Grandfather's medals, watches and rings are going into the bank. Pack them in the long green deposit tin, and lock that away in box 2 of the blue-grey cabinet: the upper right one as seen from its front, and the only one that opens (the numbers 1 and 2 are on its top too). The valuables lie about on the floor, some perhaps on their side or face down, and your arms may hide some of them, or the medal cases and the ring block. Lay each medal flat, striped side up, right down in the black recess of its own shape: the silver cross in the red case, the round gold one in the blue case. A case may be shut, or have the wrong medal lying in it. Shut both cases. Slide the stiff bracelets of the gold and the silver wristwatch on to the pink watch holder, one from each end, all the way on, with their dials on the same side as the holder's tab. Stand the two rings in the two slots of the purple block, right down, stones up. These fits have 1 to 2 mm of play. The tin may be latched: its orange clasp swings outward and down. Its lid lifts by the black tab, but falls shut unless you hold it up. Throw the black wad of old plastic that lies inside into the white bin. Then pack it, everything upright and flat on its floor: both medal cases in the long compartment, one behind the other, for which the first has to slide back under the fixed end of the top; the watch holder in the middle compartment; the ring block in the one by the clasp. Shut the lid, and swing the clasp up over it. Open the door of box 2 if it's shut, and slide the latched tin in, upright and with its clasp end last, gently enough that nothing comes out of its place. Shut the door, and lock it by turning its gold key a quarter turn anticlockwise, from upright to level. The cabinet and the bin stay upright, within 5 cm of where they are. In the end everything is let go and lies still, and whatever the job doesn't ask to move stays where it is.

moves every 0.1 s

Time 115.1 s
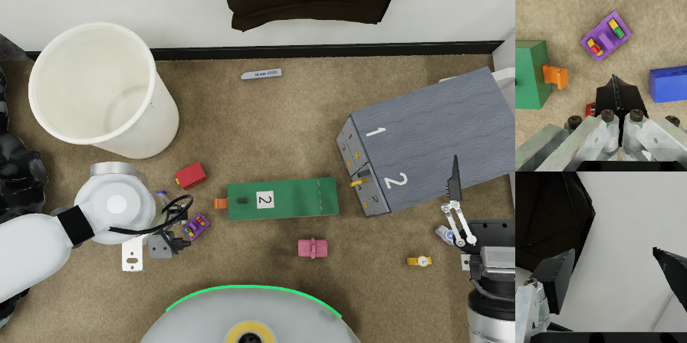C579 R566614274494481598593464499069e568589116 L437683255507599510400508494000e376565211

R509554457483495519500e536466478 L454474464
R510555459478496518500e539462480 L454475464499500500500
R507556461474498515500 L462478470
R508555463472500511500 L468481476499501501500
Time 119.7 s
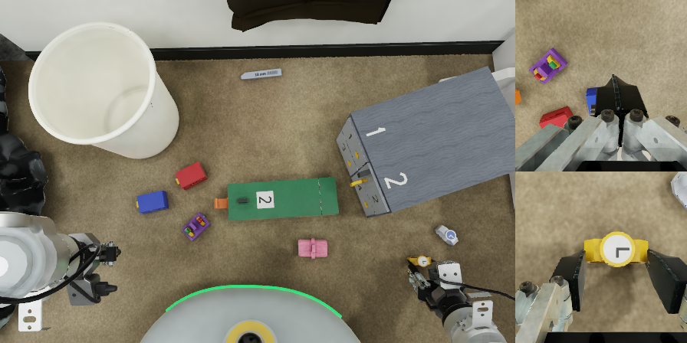C579 R579714232498587549600500505048e588588126 L413670239507599509400507495000e360543194

R498478501500495500490
R496478502500491500490
R485484503501480500490
R474491503501471500490
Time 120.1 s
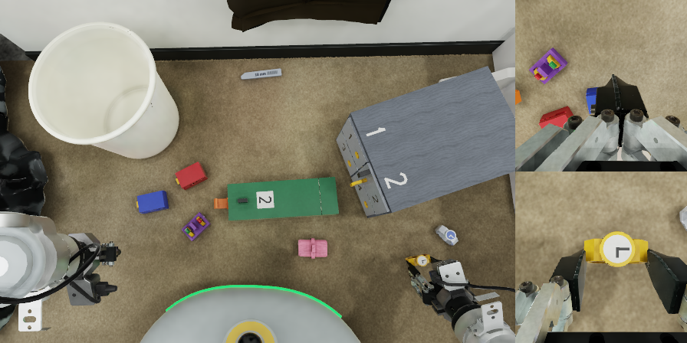C579 R574706233487587548597500526048e596583128 L413670239507599509400507495000e360543194

R467498504500468500490
R463500506500467500490
R460503506500467500490
R459504507501467500490
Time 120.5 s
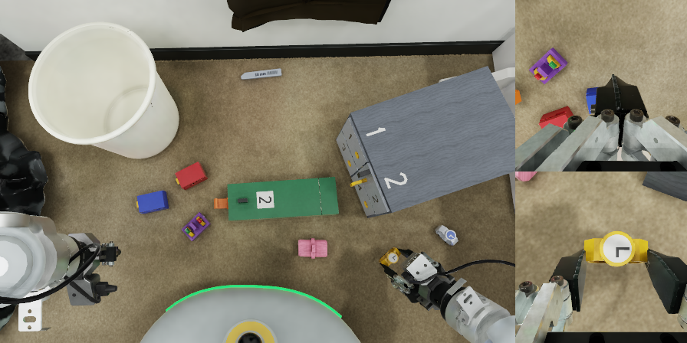C579 R558707236466587536573500568048e606582142 L413670239507599509400507495000e360543194

R457506507501467500490
R458507507500467499490
R460508508500468499490
R460509509501469499490
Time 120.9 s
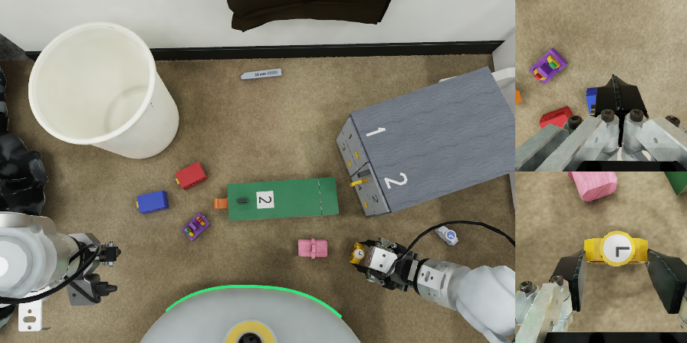C579 R543709239454587519538500592048e607587159 L413670239507599509400507495000e360543194

R466511507500474499490
R473511506500479500490
R483509505500485500490
R490508502500490499490
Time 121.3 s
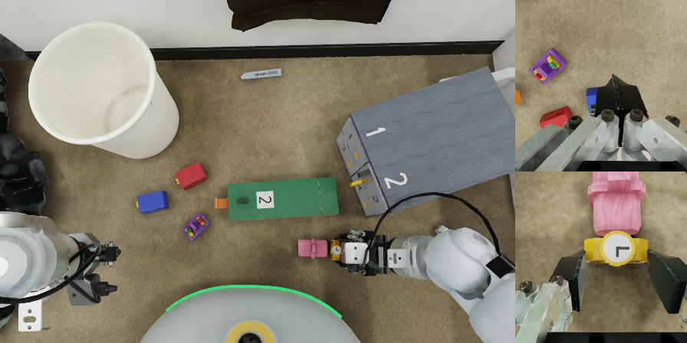C579 R531713241451587504507500600048e601592173 L413670239507599509400507495000e360543194

R496504501500496499490
R498501500
hold
hold
R500503501
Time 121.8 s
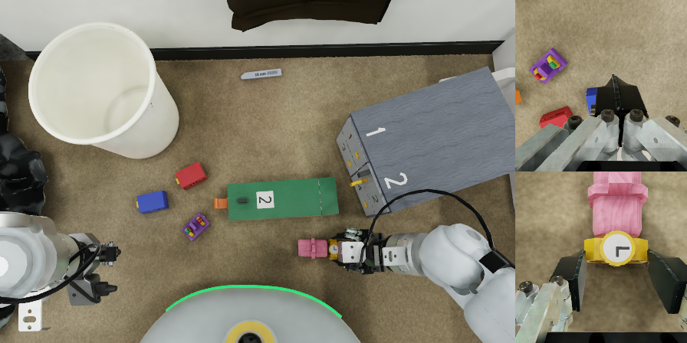C579 R530714242451587502503500600048e600593175 L413670239507599509400507495000e360543194

R500505501
R500503501
hold
hold
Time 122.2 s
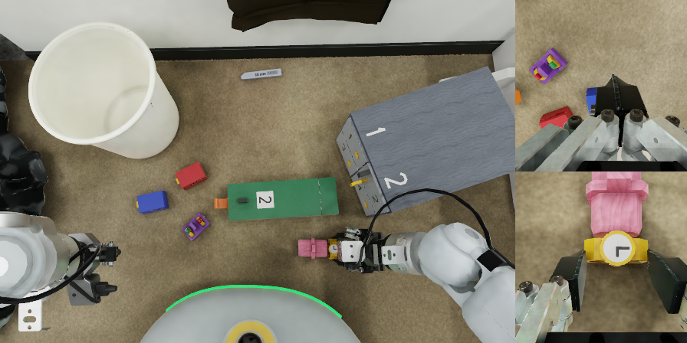C579 R530715242451587502504500600048e599593176 L413670239507599509400507495000e360543194

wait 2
R497500500
R494500500
R489500500
R486500500
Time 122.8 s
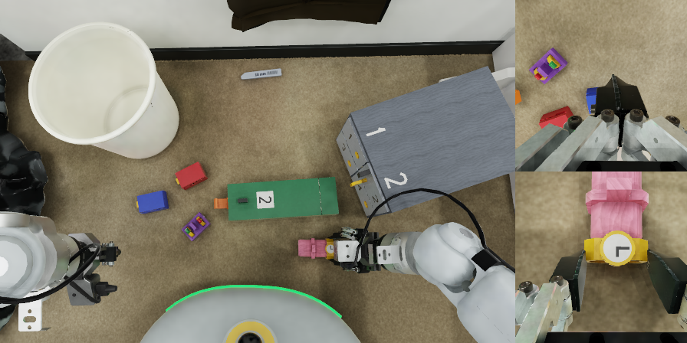C579 R528716242452587502503500600048e599594176 L413670239507599509400507495000e360543194

R484499500
R484499500
R487499501
R490500501
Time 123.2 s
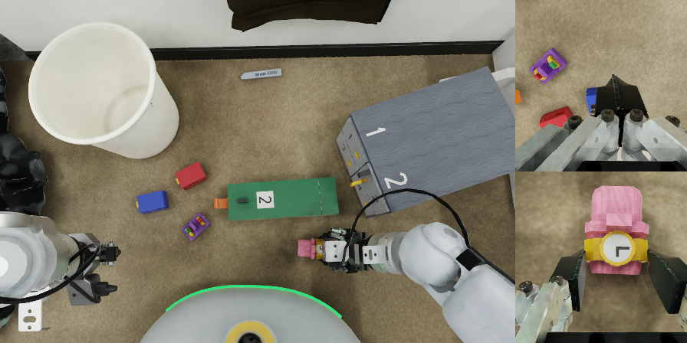C579 R522716242451587502503500600048e596595177 L413670239507599509400507495000e360543194

R495500501
hold
hold
hold
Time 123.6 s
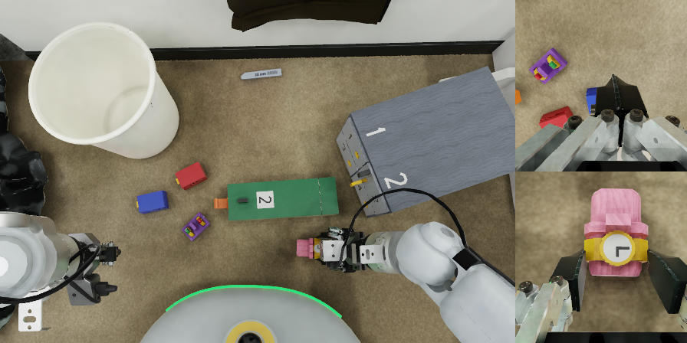C579 R521715242451587502503500600048e596596177 L413670239507599509400507495000e360543194

R500500500500500500522
R500500500500500500522
R500500500500500500516
R500500500500500500505
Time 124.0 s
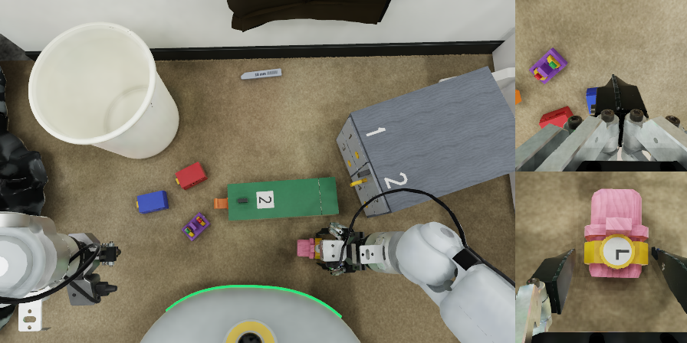C579 R521716242451587502503500600068e596596177 L413670239507599509400507495000e360543194

hold
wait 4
R503491500
R505483500
R511472500501499500500
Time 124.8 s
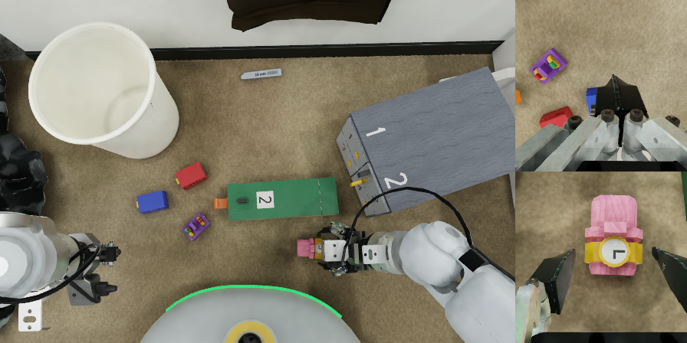C579 R522711243451587502503499600068e599594176 L413670239507599509400507495000e360543194

R514466499501498499500
R531469497505491492500
R545475495510485486500
R556482494510483484500
